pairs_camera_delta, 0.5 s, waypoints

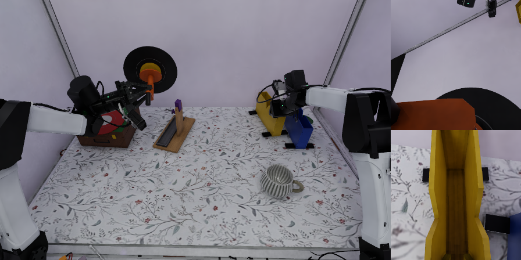R 340 -76 935, -9 16 98, 99 -12 11, 39. L -148 -129 700, 93 -34 16, -3 37 93, 20. Camera 654, -2 -76 -65

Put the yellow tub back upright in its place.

R: position x=-10 y=-10 z=-12 rotation rx=+0.7 ry=-0.4 rz=-0.2 grip=-39 | L: position x=+0 y=+0 z=+0 rotation rx=+0.1 ry=-0.4 rz=+0.2 grip=-20
